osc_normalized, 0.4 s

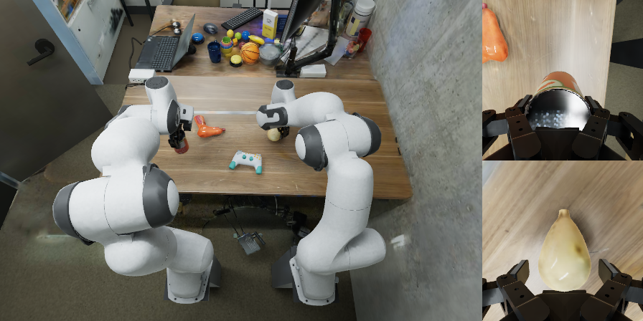R 613 -121 55, -1 0 -100, -74 -68 1, 85. L 453 308 228, 0 0 -100, -100 2 0, 63. Camera -125 44 1156, 46 0 -89, 1 -100 1

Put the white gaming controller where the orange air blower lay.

[-0.227, 0.201, 0.266, 0.061, 0.010, -0.373, -1.00, 0.000, 0.000, 0.000, 0.000, 0.000, 0.000, 0.47]
